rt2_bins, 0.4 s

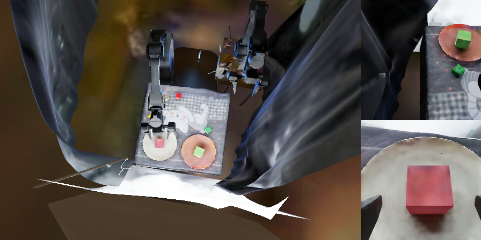R 610 -132 77, 69 14 -71, 19 -98 -1, 86. L 349 253 299, 79 2 -61, 2 -100 0, 85. Camera 747 9 1439, -18 -3 -98, -17 99 0

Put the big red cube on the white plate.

0 95 121 168 128 128 128 0 128 128 128 128 128 128 1
